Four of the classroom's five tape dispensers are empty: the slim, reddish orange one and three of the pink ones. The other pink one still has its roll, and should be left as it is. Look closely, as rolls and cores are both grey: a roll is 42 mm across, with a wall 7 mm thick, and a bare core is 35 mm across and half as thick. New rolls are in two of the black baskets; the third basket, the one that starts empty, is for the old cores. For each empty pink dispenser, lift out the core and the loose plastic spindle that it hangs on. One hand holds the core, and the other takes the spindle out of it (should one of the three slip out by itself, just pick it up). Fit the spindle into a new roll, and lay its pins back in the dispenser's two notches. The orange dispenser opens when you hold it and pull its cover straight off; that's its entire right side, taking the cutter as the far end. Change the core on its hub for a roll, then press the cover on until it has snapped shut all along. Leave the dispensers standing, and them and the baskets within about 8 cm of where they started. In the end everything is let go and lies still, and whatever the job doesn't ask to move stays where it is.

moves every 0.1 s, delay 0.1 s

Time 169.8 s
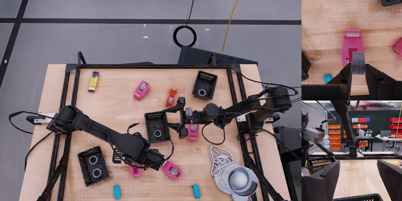C567 R518715323400496498498499600050 L493732284502600498600498496017

L504459598501496490490
L493465583502497491490
L492478552502498494490
L495491521
L499498503
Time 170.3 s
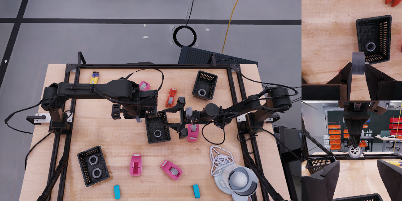C567 R518715323400496498498499600050 L493715322516599500599484501017

hold
hold
hold
R495501500
R490501501
R478501501
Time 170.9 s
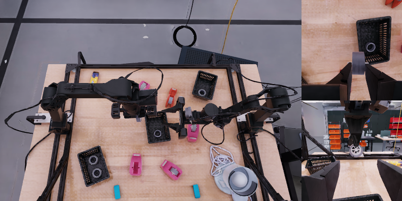C567 R517715323400496498498499600050 L493715322516599500599484501017

R469501501500500499500
R466502500500499498500
R470502501
R476501500500500498500
R481501500
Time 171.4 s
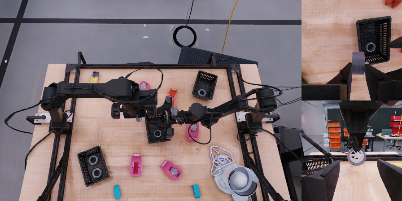C567 R503716323400498498498499600050 L493715322516599500599484501017

R484502500
R487501500
R491501500
R493501500
R493501500
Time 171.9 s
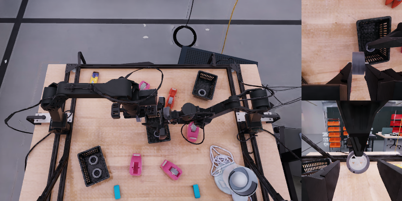C567 R496717323400499498498499600050 L493715322516599500599484501017

R494501500
R496500500
R496501500
R495501499
R496501500
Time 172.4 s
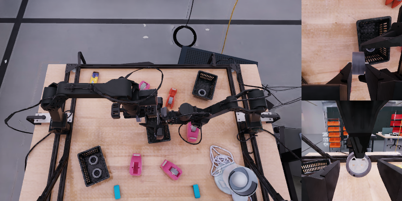C567 R493718323400499498498499600050 L493715322516599500599484501017

R497500500
hold
hold
hold
R500501500500499499460
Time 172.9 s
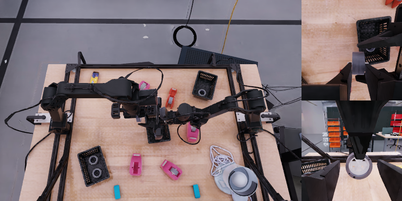C567 R492718323400499498498499600050 L493715322516599500599484501017

R500500500500499500460
R500500500500500500462
R500500500500500500466
R500499500500500500466
R500499499500500500466
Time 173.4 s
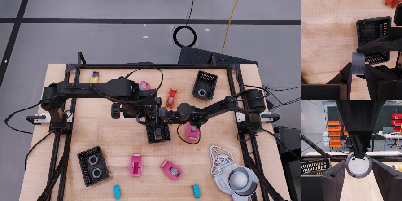C567 R492718323400500498498499600034 L493715322516599500599484501017

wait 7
L500501500500500500514
L500501500500500500512
L500501500500500500510
hold
hold
hold
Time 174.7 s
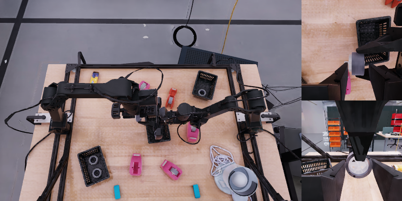C567 R492718323400500498498499600034 L493715322516599500599484501028

L499499500
L498497500
L498493500
L498490500
L499492501
L499495500
L500498500505522500500
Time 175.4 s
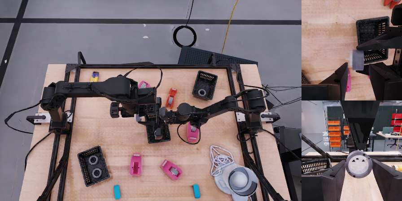C567 R492718323400500498498499600034 L492712322516599500599484502028

L500500500510544500500
L500501500512556500500
L500500500512555500500
L500499500512555500500
L500500500512555500500
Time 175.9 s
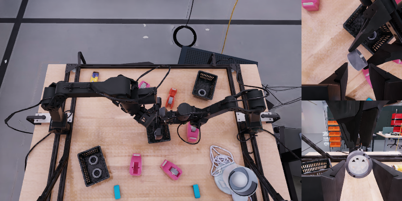C567 R492718323400500498498499600034 L492712322516599501571489430028

L500500501511555500500
L500500500511554500500
L499500500507532498500
L496500500502511496500
L494502500500499493500
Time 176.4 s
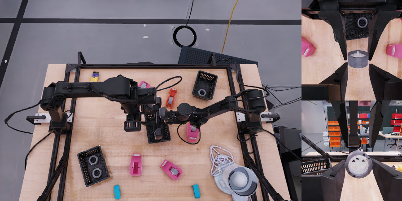C567 R492718323400500498498499600034 L491712323518598502501502400028

L494502501500500492500
L494501500500500492500
L495501500500500493500
L496500500500500493496
L496502500500500493500
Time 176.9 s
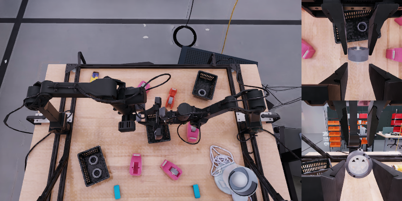C567 R492718323400500498498499600034 L488712323531595502502501400028

L496501500500500492500
L496502500500500492500
L496501500500500493500
L497502500500500492495
L497503500500500491495
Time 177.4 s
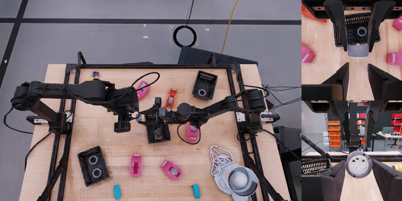C567 R492718323400500498498499600034 L486713323543590502502501400024

L497503500500500489500
L498502500500500492500
L500503500500500492500
L500504500500500490500
L500504500500500491500
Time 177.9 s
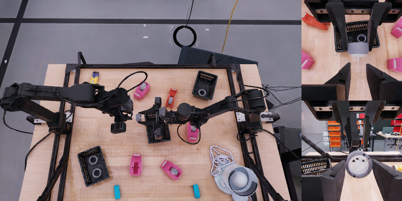C567 R492718323400500498498499600034 L485715323557582502502501400020

L500502500500500494494
L500502500500500496494
hold
hold
hold
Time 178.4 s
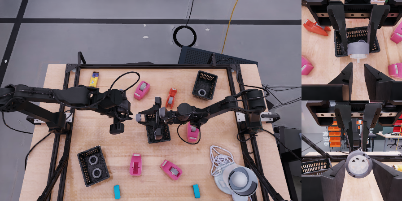C567 R492718323400500498498499600034 L485716323564577502502502400015

hold
L502502499
L503503499
L505506499
L507507500
L507508499
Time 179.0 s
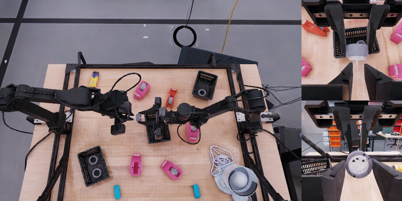C567 R492718323400500498498499600034 L487717322564577502502501400015

L506507500
L504505500
L503504500
L502502500
hold
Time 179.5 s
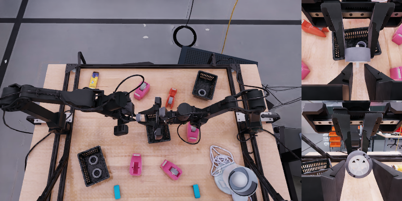C567 R492718323400500498498499600034 L489720322564577502502501400015

hold
hold
L500501500500499500485
L500501500500499500485
L500500500500500500495
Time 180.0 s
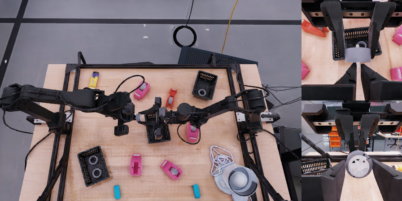C567 R492718323400500498498499600034 L489720322564577503502501400004

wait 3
L498500500
L496501500
L492502500
L490502500
L490502500
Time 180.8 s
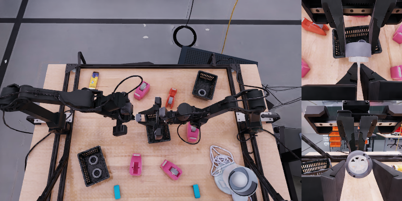C567 R492718323400500498498499600034 L487721322564577503503501400003

L493502500
L493501500
L493501500
L493502500
L493501500
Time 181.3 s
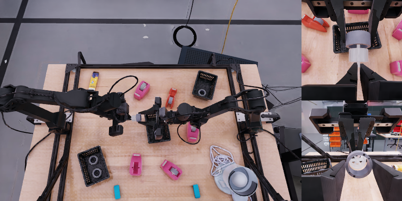C567 R492718323400500498498499600034 L483721322564577503503501400003

L494501500
L495501500
L496501500
L495502500
L496500500
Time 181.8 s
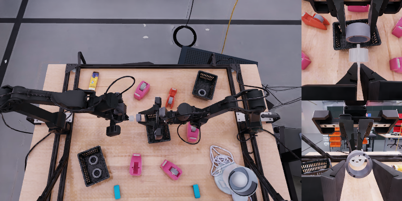C567 R492718323400500498498499600034 L481722322564577503503501400003

L495501500
L495501501
L495501501
L495501500
L496501500
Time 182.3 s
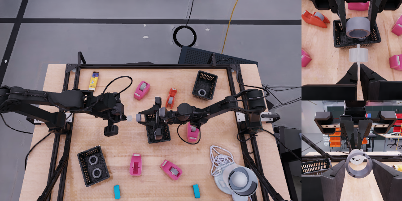C567 R492718323400500498498499600034 L478722322564576503503501400003

L496502500
L495501500
L496501500
hold
hold
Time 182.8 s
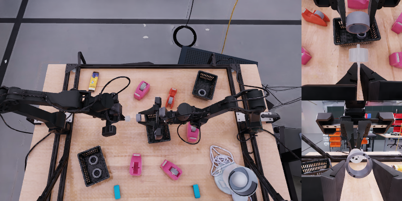C567 R492718323400500498498499600034 L477722322564577503502501400003

hold
R501502501501500497490
R502504502501500495490
R505507502501500490490
R507509502502500485490
R508511502503500482490
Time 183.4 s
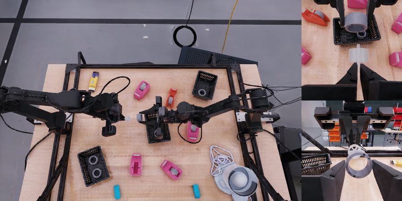C567 R494720323401510498498498600034 L477722322564577503502501400003

R509511503503500481490
R509512502502500481490
R509512503502500481490
R509512502502499481490
R510512504502499481490
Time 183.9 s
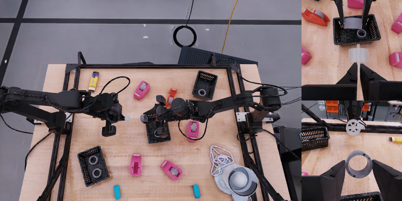C567 R498726325409542499496494600034 L477722322564577503502501400003

R510512503501499480490
R510511503501499481490
R510511502501499481490
R510512503501499481490
R510512503501499480490
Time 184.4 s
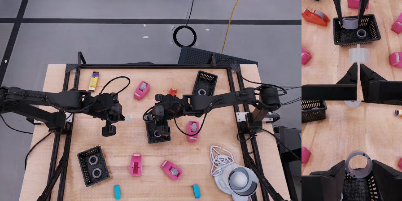C567 R503732326428570499492493599034 L477722322564577503502501400003

R510512503501498480490
R511512502500498481490
R511511502500498481490
R506507501500499488490
R505505501500499490490
